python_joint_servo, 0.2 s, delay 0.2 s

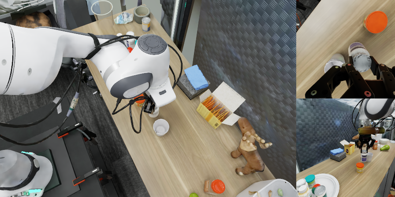R joints -4 4 5 -130 -3 137 47, 533 0 114, 2 -2 -100, 71 71 1, 39. Camera 376 -274 813, 19 40 -90, 90 -44 0
arm.servo_j([-0.073, 0.076, 0.079, -2.271, -0.051, 2.383, 0.819])
arm.gripper.move(0.039)

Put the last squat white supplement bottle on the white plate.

arm.servo_j([-0.002, 0.082, 0.141, -2.133, -0.039, 2.229, 0.936])
arm.gripper.move(0.000)
